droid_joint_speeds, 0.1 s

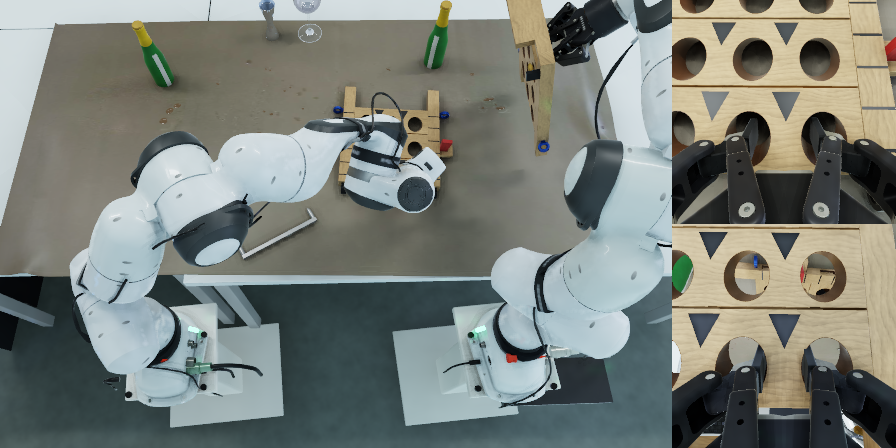R joints -40 -4 17 -106 37 86 64, 502 -433 321, 0 62 -79, -100 -1 0, 33. L joints -66 29 -1 -107 56 143 -103, 393 -170 14, 57 -4 -82, -7 -100 0, 54. Camera -228 -16 1160, 39 1 -92, -1 -100 -2

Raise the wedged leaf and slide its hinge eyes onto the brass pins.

[0.00, 0.00, 0.00, 0.00, 0.00, 0.00, 0.00, 1.00, 0.02, 0.00, -0.03, 0.00, 0.01, -0.01, -0.01, 0.39]
